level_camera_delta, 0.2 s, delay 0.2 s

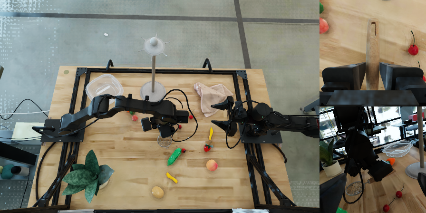R 268 853 342, -99 5 12, 13 24 96, 80. L 28 998 350, -9 98 17, 95 4 30, 23. Camera 1052, 3 91 40, 100 -3 0

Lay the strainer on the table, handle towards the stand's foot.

R500500500500500500500 L500510500500506499477
